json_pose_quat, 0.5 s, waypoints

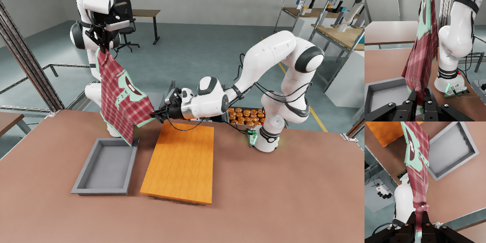R 184 -335 690, -18 -32 -93, 88 -48 0, 12. L 224 -159 402, -20 -89 -41, -98 20 2, 13. Camera 825 57 937, -73 -9 -68, -13 99 0
{"right": {"position": [0.184, -0.335, 0.690], "rotation": [0.095, 0.844, 0.501, -0.162], "gripper": 0.012}, "left": {"position": [0.224, -0.159, 0.402], "rotation": [0.427, 0.534, -0.648, 0.335], "gripper": 0.013}}

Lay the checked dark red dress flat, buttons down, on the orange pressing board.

{"right": {"position": [0.185, -0.323, 0.701], "rotation": [0.062, 0.820, 0.558, -0.110], "gripper": 0.000}, "left": {"position": [0.216, -0.111, 0.467], "rotation": [0.356, 0.584, -0.672, 0.285], "gripper": 0.000}}
